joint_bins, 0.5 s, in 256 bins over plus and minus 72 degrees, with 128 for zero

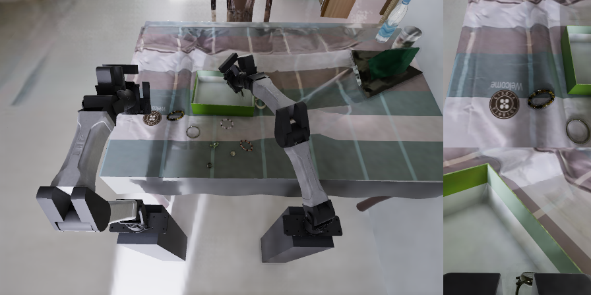R joints 23 153 137 -21 -14 -25, 614 -23 52, 62 52 -59, 74 -64 21, 1. L joints 0 72 71 -41 1 0, 336 302 234, 75 -2 -67, -2 -100 1, 74. Camera -181 8 886, 49 1 -87, 2 -100 0

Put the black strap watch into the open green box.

128 128 128 128 128 128 0 128 128 128 128 128 128 254
